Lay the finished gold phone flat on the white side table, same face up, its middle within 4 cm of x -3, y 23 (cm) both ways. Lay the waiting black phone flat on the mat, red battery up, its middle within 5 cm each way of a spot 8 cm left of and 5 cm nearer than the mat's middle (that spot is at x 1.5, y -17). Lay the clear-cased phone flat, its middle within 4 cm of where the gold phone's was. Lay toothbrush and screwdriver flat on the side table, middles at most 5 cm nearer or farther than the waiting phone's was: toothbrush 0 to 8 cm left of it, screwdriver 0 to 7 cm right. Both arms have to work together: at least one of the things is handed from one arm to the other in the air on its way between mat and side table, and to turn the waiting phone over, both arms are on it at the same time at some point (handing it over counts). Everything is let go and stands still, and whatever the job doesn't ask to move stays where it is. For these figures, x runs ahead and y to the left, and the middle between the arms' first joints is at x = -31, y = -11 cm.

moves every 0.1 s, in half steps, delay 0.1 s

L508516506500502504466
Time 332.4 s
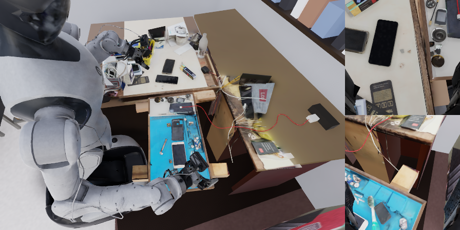C556 R542682308581529551553501415120e412671276 L471675468581558503504501400120e356663426

L516530512502504510466
L533562528503506521478
L548588537503510530495
L558602545501512534500
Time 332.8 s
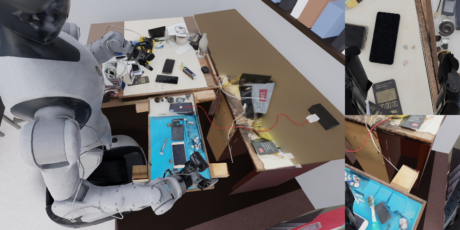C556 R542682308581529551553501415120e412671276 L475685472574567501500502400088e362664433

L560606545503512535500
L561608548502512537500
L562606546502512537500
L551584541504508529500
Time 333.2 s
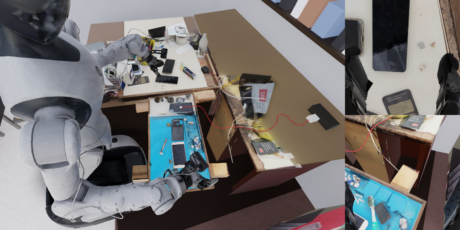C556 R542682308581529551553501415120e412671276 L486707481554584497491502400088e380663448

L541566529502506523500
L525536517500504513500
L513512509e518488518
L504502506e500492513
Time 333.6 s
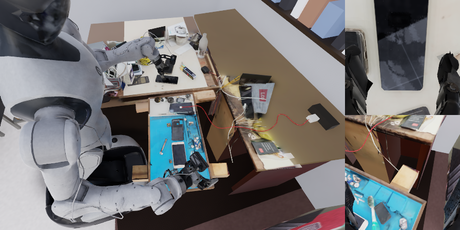C556 R542682308581529551553501415120e412671276 L493719485542591496487502401088e395661453

hold
hold
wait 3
Le490484524
Le481468547
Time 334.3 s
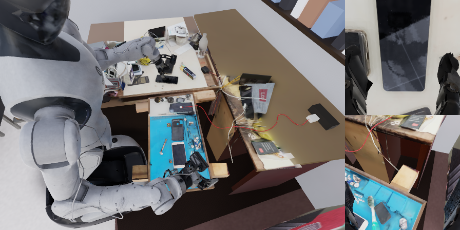C556 R542682308581529551553501415120e412671276 L493719486542590496487501401087e395659456

L494502504e480458555
Le483452556
Le485444562
L495504502e489434564
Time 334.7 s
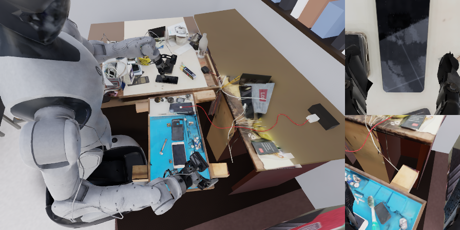C556 R542682308581529551553501415120e412671276 L494718486543590496486502401087e392653464

L491506504e493428564
L487508507e498422564
L486508511e502418559
L482508513e508414555
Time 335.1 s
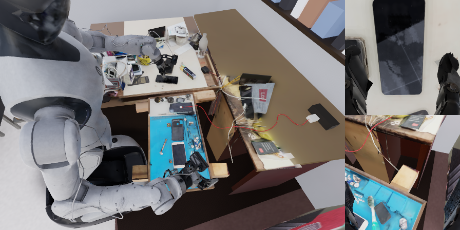C556 R542682308581529551553501415120e412671276 L495718484543590495485502401087e392643473

L484508514e514408554
L483506516e522400551
L479508521501494503500e528388552
L474510530501490503500e535378551
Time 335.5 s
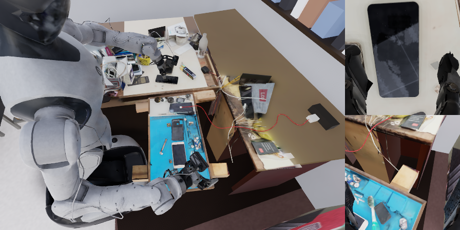C556 R542682308581529551553501415120e412671276 L497718482543590493482501402087e395635478

L468510538503488504500e543366548
L462512546503486504500e551352545
L457512555503484504500e560340541
L450514565504482506500e572330536
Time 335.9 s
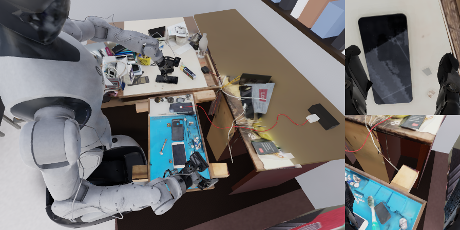C556 R542682308581529551553501415120e412671276 L499717477543590491478500402087e399629481

L445514575504480506500e563340531
L441514587506476505500e553350528
L437514596506474505500e543362526
L434512606508472506500e533372523
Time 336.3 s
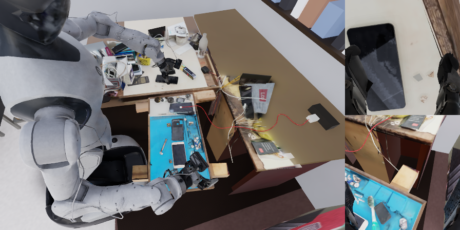C556 R542682308581529551553501415120e412671276 L501717472543589488474499403087e404624482

L431512611508472506500e525382521
L431512617508470506500e517394520
L431510620509470504500e509406518
L431510620509468504500e501418516
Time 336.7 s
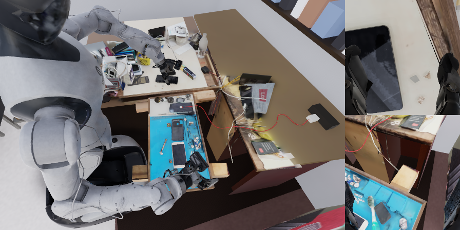C556 R542682308581529551553501415120e412671276 L501718471543590487473498404087e407618483

L435510617509468504500e495430515
L436510611509470504500
L440510602507472504500
L446514582503474504500e487464509
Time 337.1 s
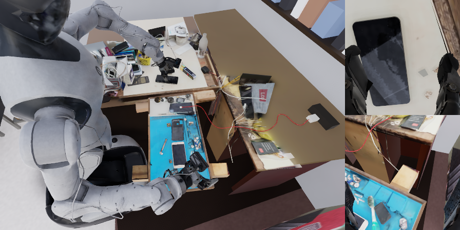C556 R542682308581529551553501415120e412671276 L499717477542590491476501403087e409613484

L450516569501476503500e492468507
L453514573504476502500
L453514573504476502500
L452516570501476503500
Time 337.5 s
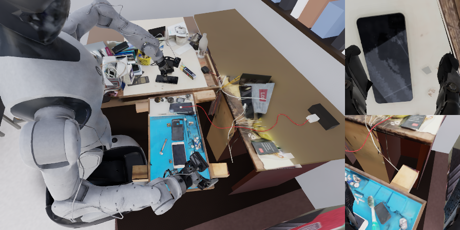C556 R542682308581529551553501415120e412671276 L498717479542590492478501403087e410610484

L464510549501484503500
L478506531502490501500
L488504516502494501500
L492504507
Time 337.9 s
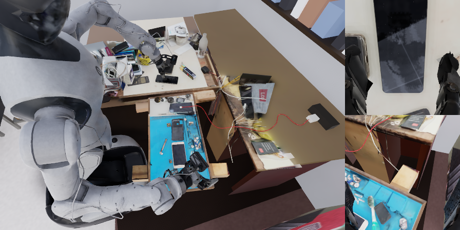C556 R542682308581529551553501415120e412671276 L494719485542591496485502401087e408609485

L494502504
L496502503
hold
hold
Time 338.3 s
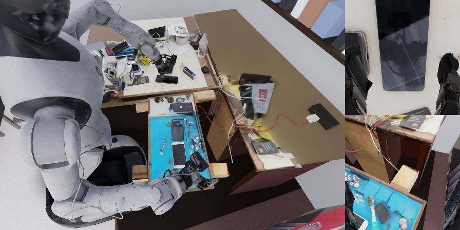C556 R542682308581529551553501415120e412671276 L493719486542591496486502401087e407608485

hold
L500504500
L500508500
L498514499
L497512496
L497512496
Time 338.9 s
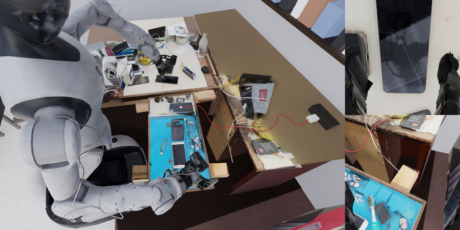C556 R542682308581529551553501415120e412671276 L493720486542591496487502401087e408609485

L499514497
L498516499
L496512498
L496512498
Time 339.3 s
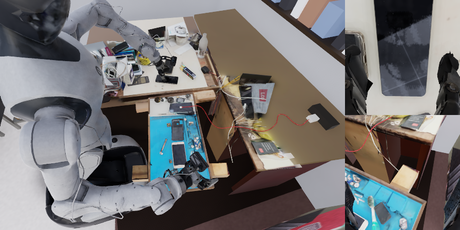C556 R542682308581529551553501415120e412671276 L493722486542591496487502401087e409610484

L499514497
L499514497
L497510496
L496512498
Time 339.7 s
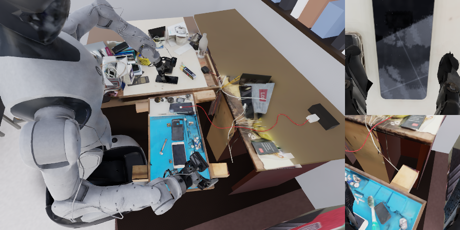C556 R542682308581529551553501415120e412671276 L493724486542591496487502401087e410611484

L498514499
L499512497
L499512497
L499514497
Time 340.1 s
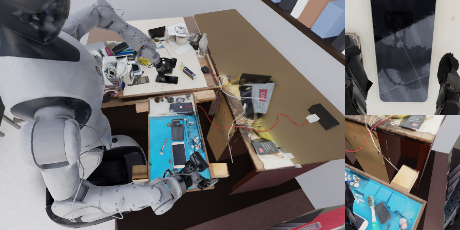C556 R542682308581529551553501415120e412671276 L493726486542591496487502401087e411612484

L496514498
L496512498
L496512498
L497510496
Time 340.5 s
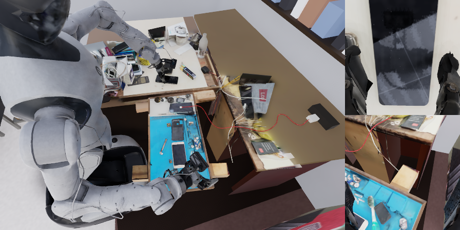C556 R542682308581529551553501415120e412671276 L493727486542591496487502401087e411613483

L497510496
L499510497
L499512497
L499512497
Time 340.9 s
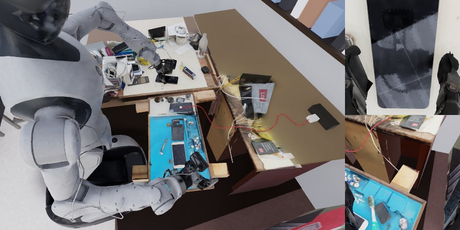C556 R542682308581529551553501415120e412671276 L493729486542591496487502401087e412614483

L496512498
L496510498
L497510496
L497512496
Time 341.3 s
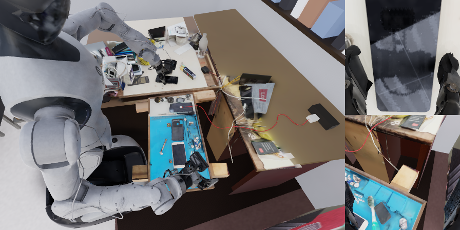C556 R542682308581529551553501415120e412671276 L493730486542591497487502401087e413615482

L500500500
L500500500500500500500
hold
hold
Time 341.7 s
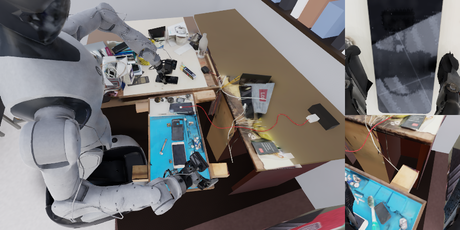C556 R542682308581529551553501415120e412671276 L494730486543590497487502401088e413615482

L496502498500500500491
L496500498500500500491
L497500501500500500475
L497500501499500502479
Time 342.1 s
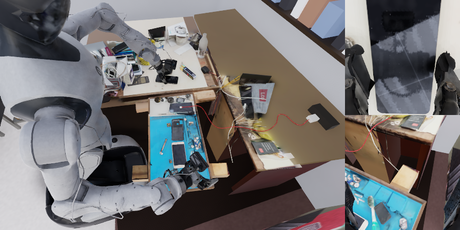C556 R542682308581529551553501415120e412671276 L494730486543590497487503401081e413615482

L498500499499500502480
L500500500500500500480
hold
hold
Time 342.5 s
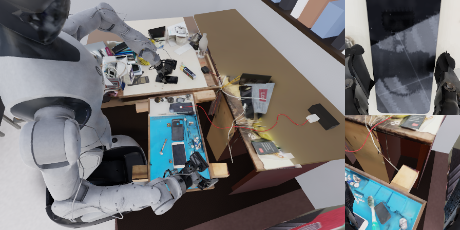C556 R542682308581529551553501415120e412671276 L494730486543590496487502401081e412614482

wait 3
L500492500
L500484500
L502464501
L506448501
R496500512506498505484 L509440491496498500490
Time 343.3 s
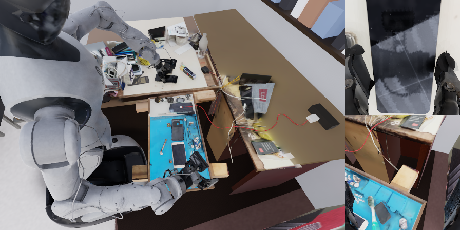C556 R542682308581529551553501415120e412672276 L493726486542591496487502401080e410612483

R493500523510498512484 L512438479491496500490
R486496547522496522490 L517440457482492500490
R480494568533492532500 L518442442477488502490
R477494578538490537500 L519446429471486504490
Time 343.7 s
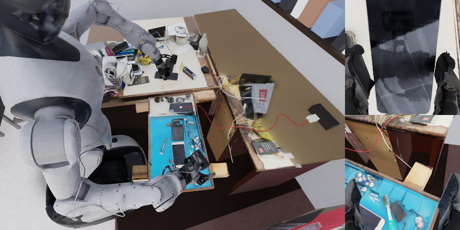C556 R539683314576533556553518417105e413672278 L494716480540591490492493401080e407608485

R477492582539490539500 L520446423469486505490
R476492584539490539500 L520448423467486504490
R476492584539490537500 L520448423467484504490
R477496582539492539500 L519448425469484505490
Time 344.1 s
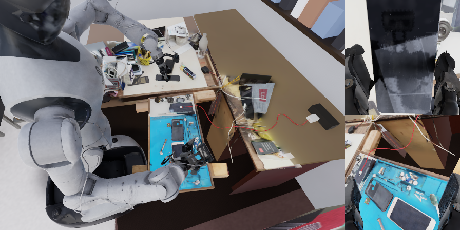C556 R534682331562535571548555431105e418674283 L496706464538588473504470405080e406606486

R477496582539490539500 L519448422469486505490
R474494583539490539500 L519448422469486505490
R474494583539490539500 L518450419469486505490
R473494585540490540500 L519450418467486504490
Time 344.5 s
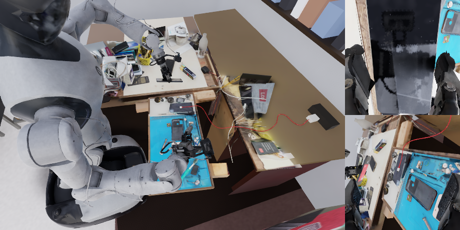C556 R528681347547529583531583453105e422676291 L499697449538582458517449416080e407605486

R474494583540490540500 L517450417467486504490
R474494583540490540500 L516452419469486505490
R474494583539490542500e507500535 L515452416468486506490
R474496583539490542500e506500532 L515452416468486506490
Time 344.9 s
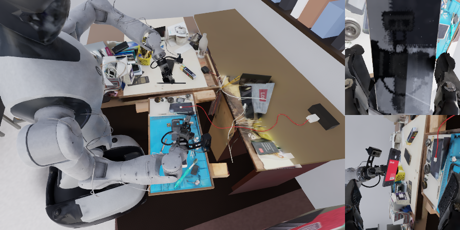C556 R523680363534515593505598482105e424676300 L502687433541572445529432433080e407606485

R475498581539490539500 L514450418467486504490
R474496583539492539500 L514450418467488504490
R474494583539490542500 L514452418468488506490
R476494584539490539500 L514456422471488505490
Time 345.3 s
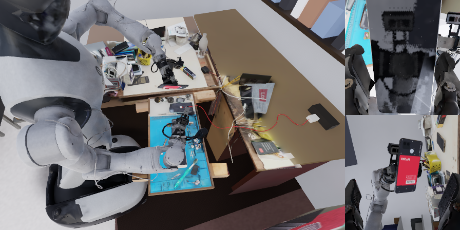C556 R518679379527498596477597509105e424676309 L505678417545560434539420454080e408608485

R480494581536492536500e505494534 L511458428471488504490
R489492575522494524500e511496519 L506472452481492502490
R499496569508494511500 L502482470489498499490
R506488547 L502490487
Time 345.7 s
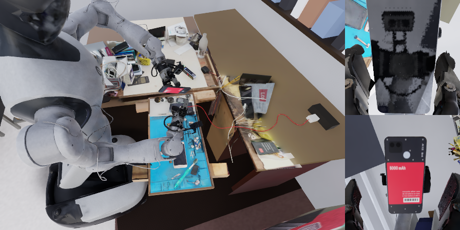C556 R515678395524484596456586526105e425674316 L507672406548550428544415470080e410610484

R505490529 L502492492
R503496513 L503494495
R501498507e503502490 L503494495
Re502502487 L502494496
